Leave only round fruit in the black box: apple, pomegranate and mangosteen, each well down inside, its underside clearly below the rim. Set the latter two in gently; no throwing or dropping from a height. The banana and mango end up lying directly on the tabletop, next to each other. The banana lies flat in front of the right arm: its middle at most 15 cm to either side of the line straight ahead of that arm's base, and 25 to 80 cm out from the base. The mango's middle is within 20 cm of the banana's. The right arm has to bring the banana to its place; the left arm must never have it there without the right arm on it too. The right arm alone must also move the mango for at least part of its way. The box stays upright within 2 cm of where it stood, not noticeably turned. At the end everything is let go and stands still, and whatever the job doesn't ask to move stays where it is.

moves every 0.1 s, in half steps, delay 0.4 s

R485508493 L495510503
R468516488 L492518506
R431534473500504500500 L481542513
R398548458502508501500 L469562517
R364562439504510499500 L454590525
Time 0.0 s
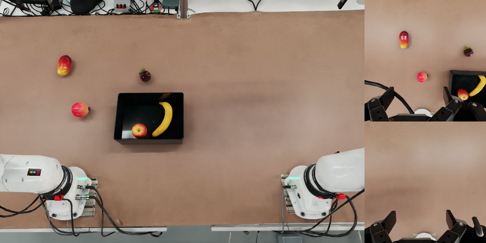C570 R639643404501600491600499498089e633590293 L376638398496600497600504504089e370588284

R342568423506512502500 L443608528
R333572412508516502500 L436622530503500499500
R335574406508518502500 L434628529
R341576408508518502500 L434630529
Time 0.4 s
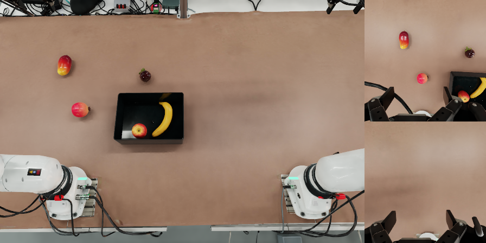C570 R628650402501599489600498497089e631590290 L374645401496600497600504505089e369589286

R344578411508520502500 L436628528503502499500
R344578416508520502500 L436626530
R346578418506522502500 L437626532503502497500
R345576420506522502500 L437626532
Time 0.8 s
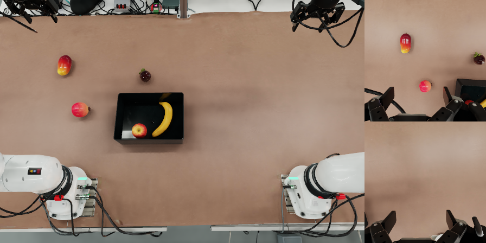C570 R601662391501600491600498491089e629588282 L365664406497600497600503506089e368589289

R346574423505522504500 L439626533
R345574427505522504500 L441626533502500494500
R341576432505524504500 L442626536
R338580435503524503500 L442626536504500495500
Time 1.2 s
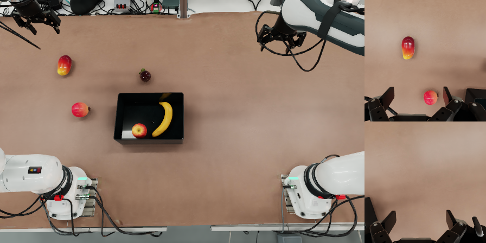C570 R575676380501600493598498482089e626588278 L355684411497600498600503506089e366591296

R335582438501522503500 L441626538504500495500
R334584442501522503500 L446622537504500495500
R334584446502520501500 L447618535502500494500
R333582452503520499500 L453600535
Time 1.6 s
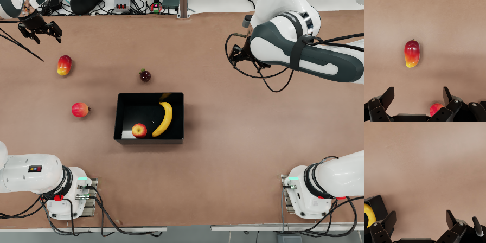C570 R551687368500600497596499472089e622589279 L345704416497600498600503507089e364596306

R328580455503518499500 L459584537
R323580455503518499500 L468560534
R321582455502518501500 L478542529
R319582454502516501500 L487520521
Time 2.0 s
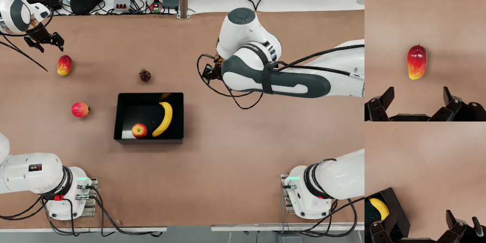C570 R527700356500600498592500462089e615591287 L337723420499600499600502508089e361602316

R317582455502516501500 L493504517
R328576461500514500500 L496494511
R340572467502512501500 L497492510
R375556483500510500500 L498494508
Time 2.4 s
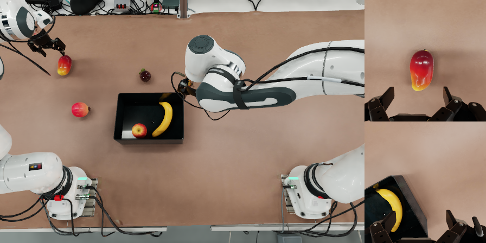C570 R502713346500600499589499455089e602599299 L333732423499600498600501508089e358607322

R408540493503508499500 L498494506
R447518508503506497500 L497496503
R474502515 L497498501
R490492518
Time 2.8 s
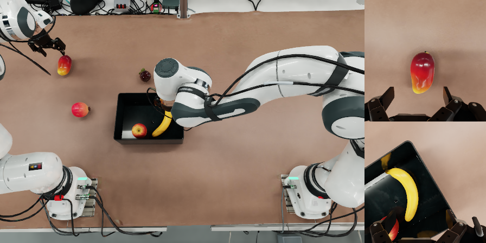C570 R479724336499600499587500450089e588610307 L333732424499600499600501508089e358608323

R497490516
R498490514
R499494510
R498496508
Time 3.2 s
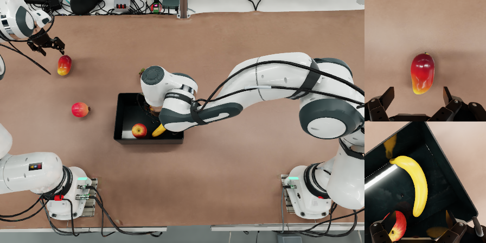C570 R472728336499600498586500449089e582617309 L332732424500600499600500507089e358608323

R497498503
hold
hold
hold
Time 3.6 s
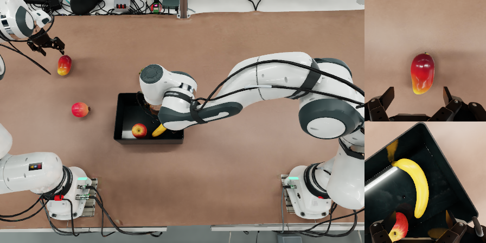C570 R472726337500600500586500448089e582617309 L332732424500600500600500507089e358608323

hold
hold
hold
hold
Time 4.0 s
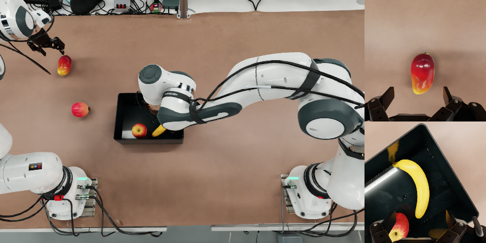C570 R472727337501600500585500448089e581617309 L332732424500600500600500507089e358608323

R507510511499496502477 L501512498500504500500
R512522523499492502477 L501526498500508500500
R512552523499490502477 L501552498500508500500
R510578520497488501494 L501578498
R505568512497488503500 L501570498
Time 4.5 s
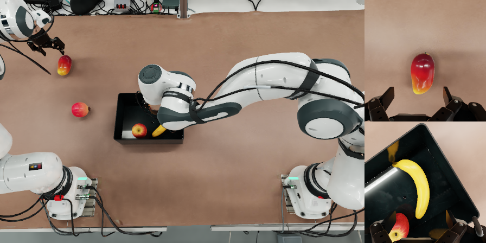C570 R472727337501600500585500448089e581618309 L332732424500600499600500507089e358608323

R501578504497490503500 L501572496
R499574502499492504500 L503564499
R497566501499494504500 L503554499
R496560501501494504500 L504546499
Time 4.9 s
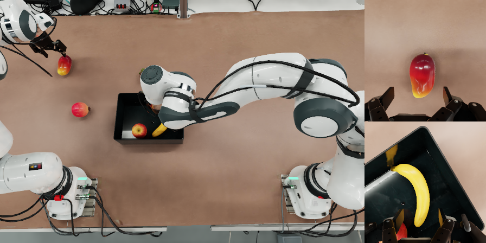C570 R474735340502600500587498450066e580620311 L332739424500600499600500504089e358610326

R496552501501494504500 L504540499
R494544500501496504500 L504532501
R494532500501496504500 L504524501
R494526500 L504522501
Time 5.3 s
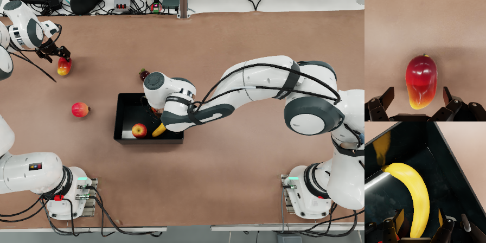C570 R475746341502600500587498451066e577625313 L332748424499600499600501504089e357614329

R493520502 L503520503
R493518502 L505518504
R493518502 L505518504
R493518502 L505520504
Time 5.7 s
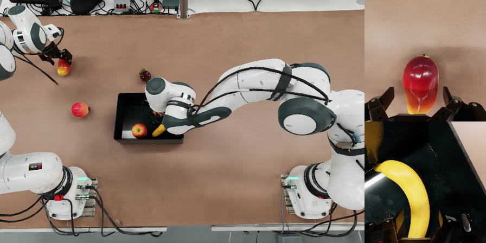C570 R475752340502600500588498452066e576628314 L332752424499600499600501504089e357616331

R493520502 L505520504
R493516502 L505518504
R493510502 L503512505
R491506503 L503508505
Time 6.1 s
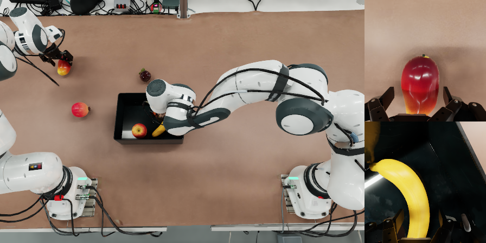C570 R475754340502600500588498452066e575629314 L332754423499600499600501504089e357617332

R491502503 L503504505
R493500502 L504504506
L504504506
L503504505
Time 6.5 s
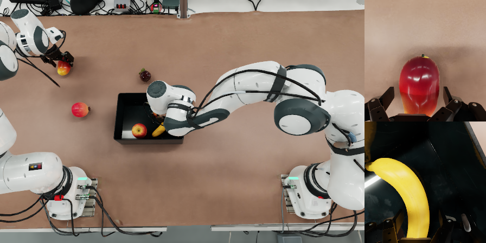C570 R475756340502600500588498452066e574630314 L332756423499600499600501504089e357618332

L501504504
hold
hold
hold
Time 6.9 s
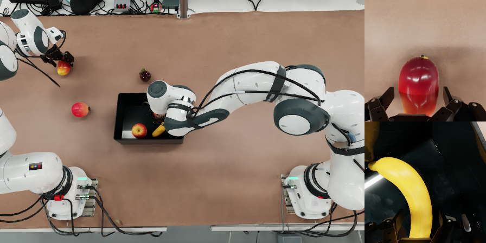C570 R474756341500600500588500452066e574630314 L332756424500600499600500503089e356618332

hold
hold
hold
R503500499500500500460 L501498498500500500460
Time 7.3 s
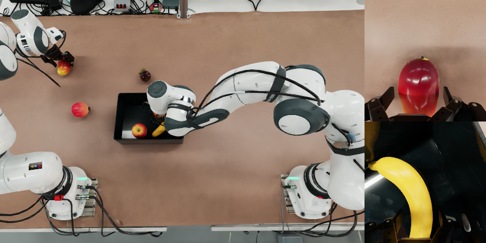C570 R474756341500600500588500453066e574630314 L332757424500600500600500503089e356618333

R503500499500500500460 L501498498500500500460
R503500499500500500460 L501498498500500500460
R503500499498500499460 L501498498500500500460
R503500499498500499462 L501498498500500500460
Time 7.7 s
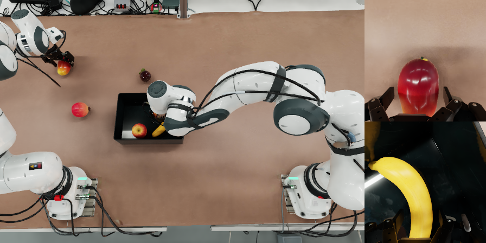C570 R474756341500600500588500453065e574630314 L332757424500600500600500503088e356618333

R503500499498500499463 L501500498500500500460
R503500499498500499463 L501500498500500500460
R503490497 L501482498
R506478496 L501466498
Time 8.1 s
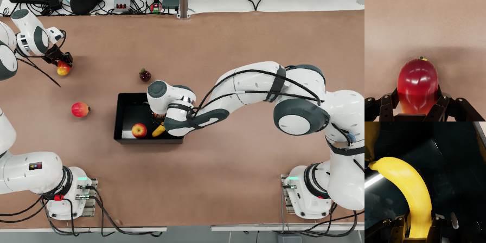C570 R473756341500600500588500453037e574630314 L332756424500600500600500503064e356618333

R508454490 L512432495
R511430485 L524398491
R518386476 L562382478498504499490
R528352467 L597378466497506501490
R546336462 L639398453496510501490
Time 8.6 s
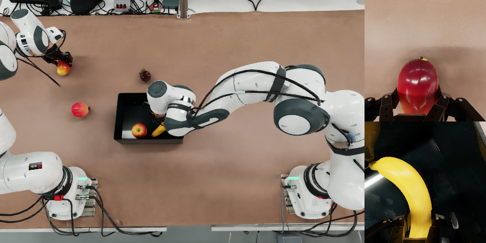C570 R473756341500600501589500453037e575629314 L332755425500600501600500503064e356617331

R563336462 L666418440495510503490
R602362472 L678444432494510504490
R633388484 L678462432496512505490
R676424500 L671476432496514507490
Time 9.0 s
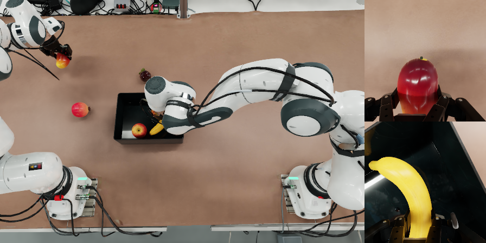C570 R472741339499600501589501454037e579622311 L343739426502600502600498499064e360610326

R706448512 L664484435497514510490
R721470519 L660486442499514510490
R724486522 L658486446501516511490
R722498522 L659486451501516509490
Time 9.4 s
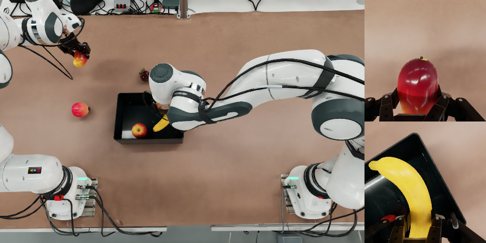C570 R485723339500600500589500454037e590608305 L374733420505600500599495490064e368604319

R718504522 L658486453503518509490
R713506525 L658486454503518509490
R710504528503504503490 L657486458503516509490
R707504529505504504490 L658486465503516509490
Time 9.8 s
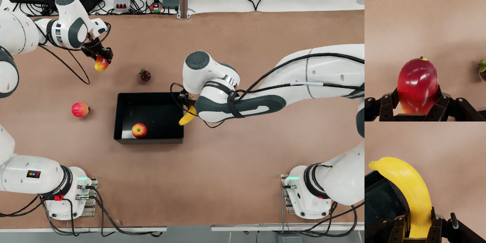C570 R515721345501600498589498455037e606596297 L402733413504600499598495481064e376602317

R703502530505504504490 L660488472503516509490
R701504529505504504490 L663496477503516509490
R698504531503504503490 L666502480501514511490
R694510531503504503490 L667514483501514511490
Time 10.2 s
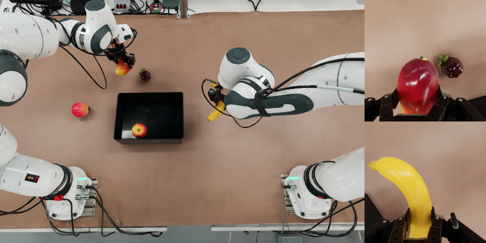C570 R546725351501600498589498455037e617591287 L430732405504600499595495470064e383603315

R691514533503504503490 L669520485501512511490
R683530532503504503490 L663538490503510509490
R677544530 L656552492503508509490
R651560526 L626568499503506509490
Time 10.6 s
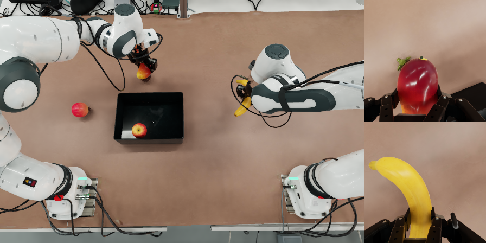C570 R577729358502600499589498455037e624588281 L457730399504600499592496460064e392606316

R627576522 L599580505503504509490
R585586517 L561582512503500509490
R555590513 L534578517503496509490
R528582511 L512564521505496510490
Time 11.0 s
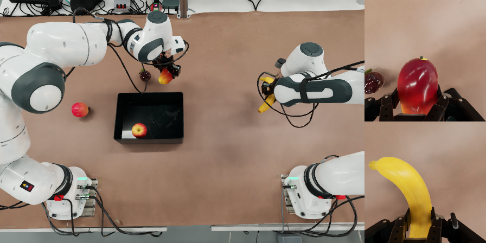C570 R604734364500600500588500453037e628588283 L483736394504600498588496453064e402615321

R514572509 L501552523508496509490
R507556511 L497538522508496507490
R506542513 L498532520508496507490
R506532513 L496524518510496508490
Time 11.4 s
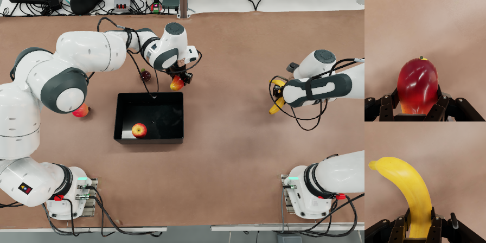C570 R615747365500600500588500453037e628590292 L492748392503600496587495451064e409625325

R506524513 L496520518510496508490
R506520513 L496518518510496508490
R507516511 L494516517510496508490
R507512511 L494512517510496508490
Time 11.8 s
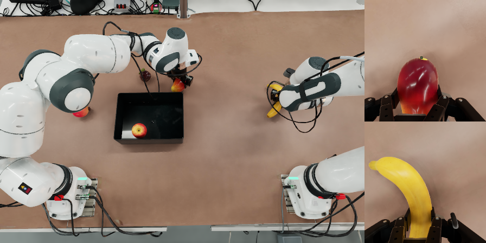C570 R615754365500600500588500453037e627593301 L492754393503600496587495452064e411629327

R507508511 L494508517510496508490
R507504511 L494504517508496509490
R507502511 L494504517508496509490
R507500511 L495504515508496509490
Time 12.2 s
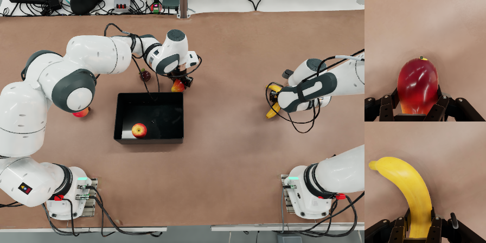C570 R615757365500600500588500453037e626595305 L492756393504600496587495452064e411630328

R506502508 L496504511506496506490
R505502504 L498504508504498506490
L496504505
L495504503
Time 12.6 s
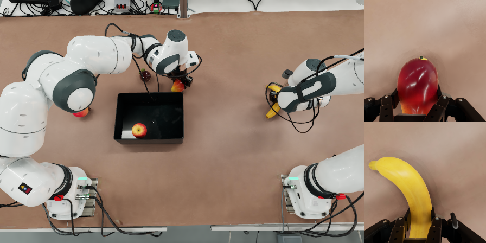C570 R616757365500600500589500453037e626595305 L492756394502600498588497452064e412631328

L495504503
L495504503
L495504503
R498498499500502500540 L496504501500500500525
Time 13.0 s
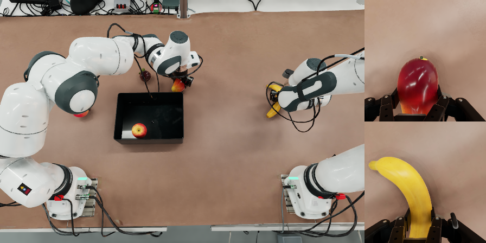C570 R616757366500600500588500453037e627595306 L492756395500600500588500453064e413631327

R498498499500502500540 L496504501500500500525
R498498499500502500540 L496504501500500500525
R498498499500500500540 L498502499500500500520
R498498499500500500530 L505496497499500497507
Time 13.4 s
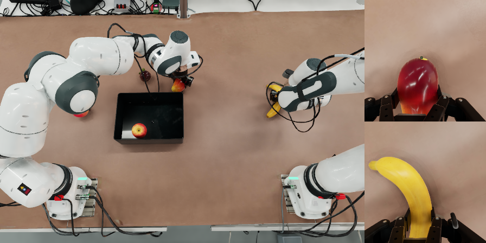C570 R617757366500600500588500453037e627595306 L492756395500600500588500453064e413631327

R498498499500500500516 L510490495
L510488495
L508490494
L506492494
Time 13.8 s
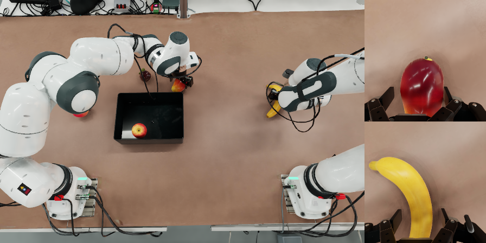C570 R616757366500600500588500453085e627595306 L490758396499600500588501453089e413632327

L502494494
L499494496
L497496497
L497496497
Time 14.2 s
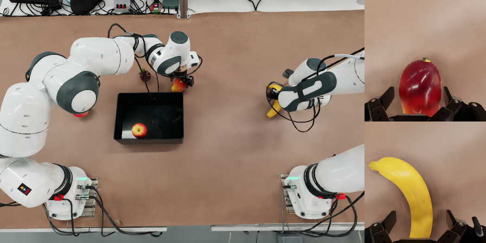C570 R616757366500600500588500453089e627595306 L491757396500600500588500453089e413632327

L497496497
R498484499 L497480497
R498470499 L497464495
R489438501 L484430491
R482408498 L470402484
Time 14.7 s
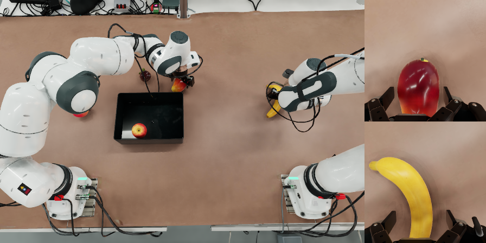C570 R616757366500600500588500453089e627595306 L492757396500600500588500453089e413632327

R453390504 L426384468497502503500
R428380508 L390378452497504503500
R390392515 L348392436495508503500
R364410519 L320408425495510503500
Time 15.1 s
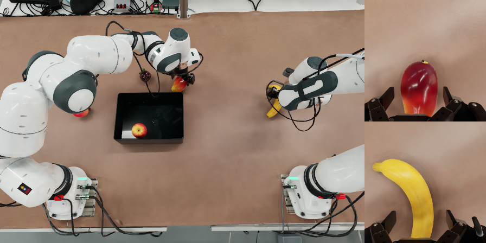C570 R616753367500600500588500453089e627593301 L492750397501600501588499453089e410627326

R345436523 L306430418495512503500
R337456529 L304446417498512499500
R335474535 L308458417499512497500
R333490541 L312462418499512497500
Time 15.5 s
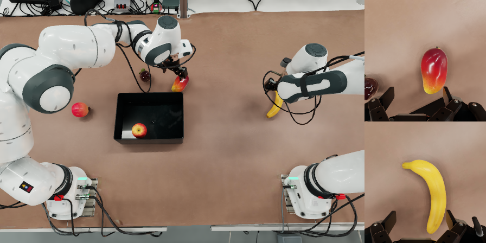C570 R602737371501600501588500453089e626590291 L476733393500600501588500452089e400612318

R332502544494500500500 L313464421501512498500
R329510548492500499500 L316462426501512496500
R326514549492500499500 L319460429503512497500
R324512550494500500500 L320456433503512497500
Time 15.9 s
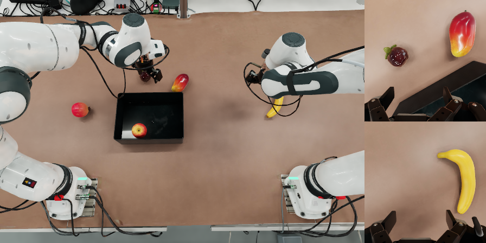C570 R577729374500600503588501453089e622591291 L447726384499600499585500447089e386597304

R322512549494500500500 L322456434504512495500
R323510548494500500500 L326456435504512495500
R323510548494498500500 L326464435504510495500
R323508548494498498500 L326472433504510495500
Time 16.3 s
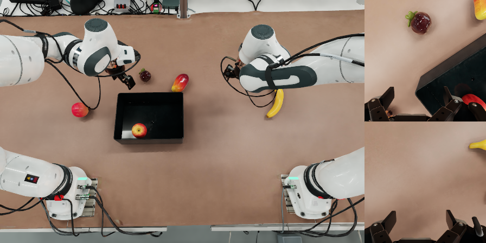C570 R552727380500600503588501453089e615595301 L419722374498600498582501443089e377590287

R322510549494500498500 L336492436502510494500
R320510549494500498500 L343510439501510496500
R334514545494500498500 L376538454503508497500
R349516544 L403558469504508499500
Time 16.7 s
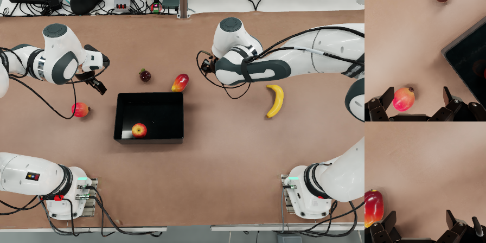C570 R527726386499600503588502453089e604604311 L390719366498600499580501439089e370587270

R385518536 L444564486504508499500
R414518531 L469562498504508501500
R449518521 L484542510501506503500
R470516514 L491524516501506503500
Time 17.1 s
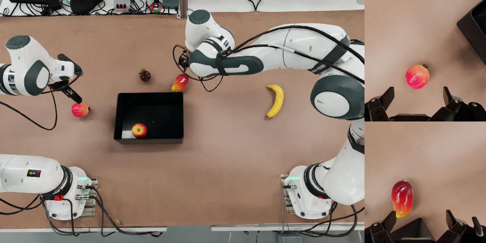C570 R503724391499600502588501452089e593616319 L369723357501600499579499438089e367587262

R485514506 L490510518
R492512499 L492502518
R493512496 L492498518
R494512494 L492498518
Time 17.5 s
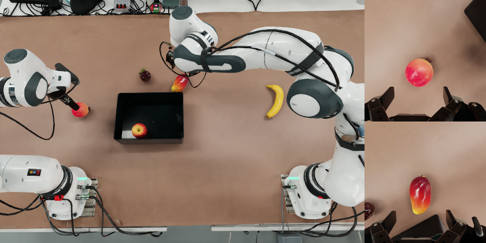C570 R493725395499600501588501452089e586625323 L366731354501600499578499438089e367587265

R493512496 L493498517
R494510498 L494498513
R496506501 L497500510
L500502506
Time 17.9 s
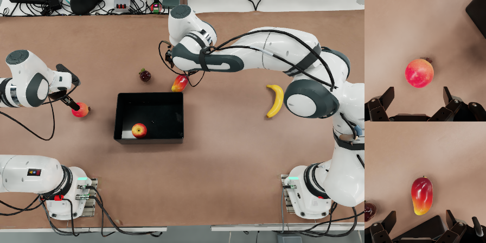C570 R493725395500600501588500452089e585627324 L366731355500600500578500437089e367587266

L503502503
R501496498 L504502499
R501496498 L504500499
R501498496 L504498499
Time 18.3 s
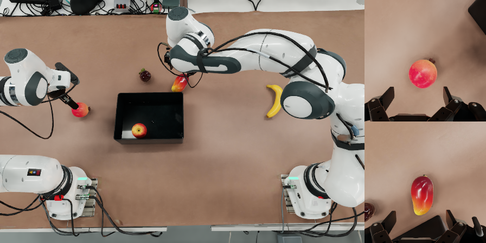C570 R492727395501600500588499452089e584629324 L365731357500600501577500436089e366587267

R501498496
R501498496
R501498496
R501498496
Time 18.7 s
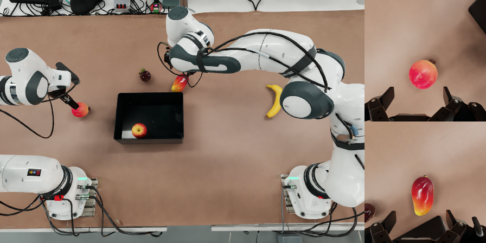C570 R492727396501600500588500452089e584629324 L365731357500600500577500436089e366587268

R501498496
R501498496
R501498496
R501498496
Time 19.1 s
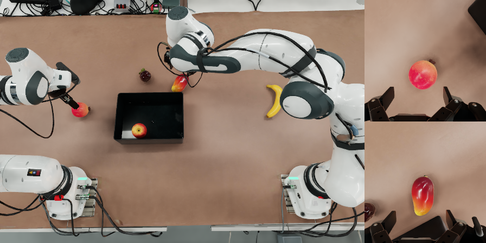C570 R492727396501600500588500453089e584629324 L365731357500600500577500436089e366587268

R501498496
R501498496
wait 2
R500514500 L503510499
R499530504 L507522498
R496560505 L507548498
R496586507 L505574497
R491584510 L504576495
R490592511 L502584494
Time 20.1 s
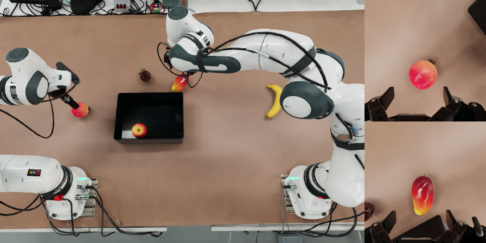C570 R492727395501600500588499453089e584629324 L365731357500600500576500436089e366587269

R487588513 L502580494
R487578513 L501572496
R487572513 L501562496
R487562513 L503554499
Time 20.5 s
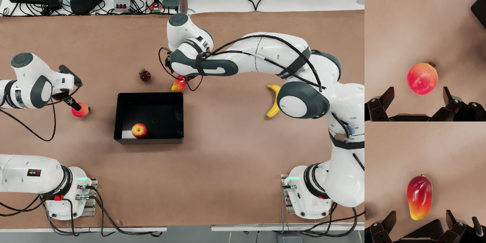C570 R493737394501600498588498453089e583632325 L366739357500600502576501435089e367587276

R487554513506500502500 L503544499
R487542513506500502500 L502536501
R487536515506500502500 L501532503
R487534515506500502500 L501530503
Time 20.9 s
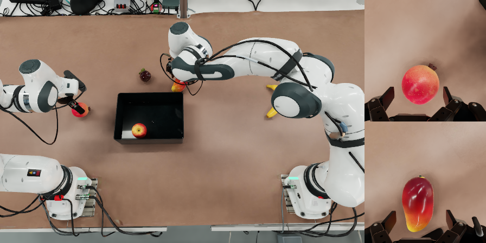C570 R493747394501600497588498452089e581637327 L366747357500600501576501435089e367589286

R485534514506500502500 L501530503
R485532514506500502500 L502528501
R485534514506500502500 L502530501
R485534514506500502500 L504530501
